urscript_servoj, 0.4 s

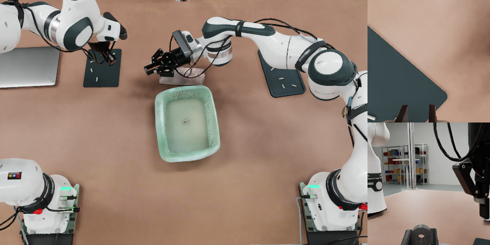R joints 4 87 63 -69 34 129 -121, 463 159 145, -43 90 0, 90 43 -1, 22. L joints 3 13 -26 -127 11 140 19, 514 325 136, 2 0 -100, -76 -65 -2, 25. Camera -94 18 1035, 35 0 -94, -1 -100 -1
servoj([0.0652, 1.5208, 1.1025, -1.1966, 0.5946, 2.2570, -2.1130]) # right
rq_move(194) # right
servoj([0.0475, 0.2280, -0.4453, -2.2205, 0.1934, 2.4422, 0.3372]) # left
rq_move(185) # left

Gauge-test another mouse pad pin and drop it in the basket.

rq_move(255) # right
servoj([0.0426, 0.6087, -0.3342, -1.8390, 0.3000, 2.3970, 0.3736]) # left
rq_move(186) # left
